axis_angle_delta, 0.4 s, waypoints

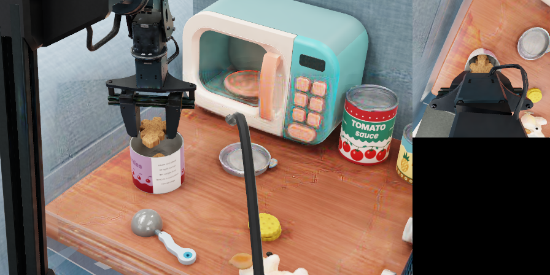R 303 150 80, 0 0 -100, 52 -85 0, 34. Camera -163 -275 495, 66 49 -57, 60 -80 0

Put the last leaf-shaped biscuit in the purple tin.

position: 0.1 0.0 -0.3; rotation: 0.17 -0.66 0.73 0.2; gripper: 3.1
